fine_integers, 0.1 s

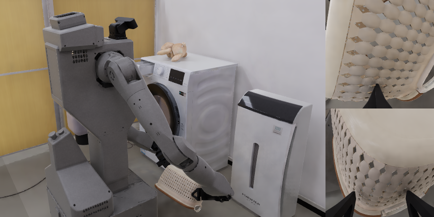R 352 -374 250, -8 87 -49, 93 -11 -34, 64. L 388 -79 239, -10 -89 -45, -80 34 -49, 0. Camera -671 -1415 1294, 56 75 -34, 80 -60 0
35179,-37381,24988,-17379,-12679,-6384,6419,38778,-7871,23933,9701,-20754,12007,0

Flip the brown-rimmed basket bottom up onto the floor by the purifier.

36528,-36120,23842,-17274,-13588,-6913,6347,40222,-10989,24018,9271,-21328,12833,0
